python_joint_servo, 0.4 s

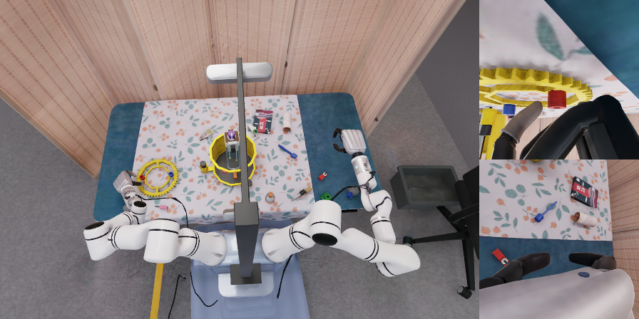R joints -22 -87 86 -102 23 -11 -135, 410 -411 262, 47 47 -75, 86 -5 51, 23, tips -7 98 118, -22 118 148, -26 82 95, -39 82 75, -57 86 66. L joints -11 -83 -37 -83 29 50 29, 395 493 41, 57 -51 -64, 66 75 0, 39, tips 17 91 120, 37 131 141, 39 81 90, 54 82 79, 65 87 60. Camera -183 14 1245, 48 -2 -88, -6 -100 -2
right.servo_j([-0.392, -1.522, 1.496, -1.787, 0.393, -0.188, -2.362])
right.gripper.move(0.023)
right.move_thumb(-0.007, 0.098, 0.118)
right.move_index(-0.022, 0.118, 0.148)
right.move_middle(-0.026, 0.082, 0.095)
right.move_ring(-0.039, 0.082, 0.075)
right.move_little(-0.057, 0.086, 0.066)
left.servo_j([-0.187, -1.452, -0.638, -1.449, 0.499, 0.871, 0.499])
left.gripper.move(0.039)
left.move_thumb(0.017, 0.091, 0.120)
left.move_index(0.037, 0.131, 0.141)
left.move_middle(0.039, 0.081, 0.090)
left.move_ring(0.054, 0.082, 0.079)
left.move_little(0.065, 0.087, 0.060)

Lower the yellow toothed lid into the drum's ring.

right.gripper.move(0.029)
right.move_thumb(-0.007, 0.099, 0.117)
right.move_index(-0.022, 0.118, 0.147)
left.servo_j([-0.219, -1.499, -0.635, -1.402, 0.498, 0.882, 0.509])
